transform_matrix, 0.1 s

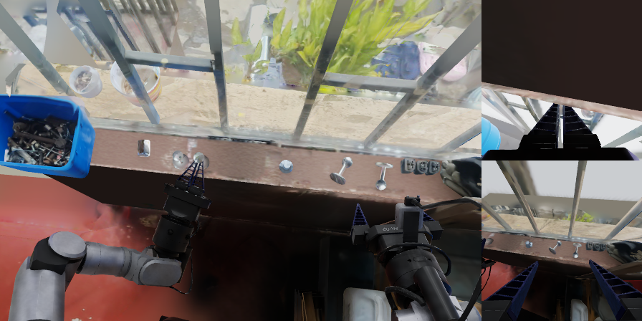R 436 -317 191, 78 21 -59, 28 -96 2, 103. L 477 106 38, 98 -13 18, 13 99 0, 9. Camera 240 -55 1071, 25 6 -97, 22 -97 0
right matrix: 0.565 0.278 0.777 0.436 0.179 -0.960 0.214 -0.317 0.805 0.018 -0.593 0.191; gripper: 0.103
left matrix: 0.177 0.134 0.975 0.477 -0.026 0.991 -0.131 0.106 -0.984 -0.003 0.179 0.038; gripper: 0.009

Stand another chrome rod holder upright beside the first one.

left matrix: 0.176 0.135 0.975 0.476 -0.025 0.991 -0.133 0.105 -0.984 -0.001 0.178 0.035; gripper: 0.000
